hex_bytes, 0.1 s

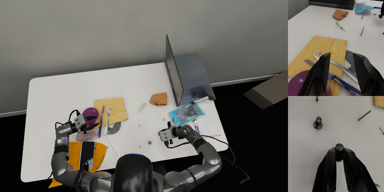R 103 951 159, -67 74 3, -27 -28 92, 9. L -242 886 216, 83 38 41, 45 0 -89, 34. Camera 1020, 1 93 38, 100 -1 0

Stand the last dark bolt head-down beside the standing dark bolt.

7F480186D7818D1957F8280080080080080080093D
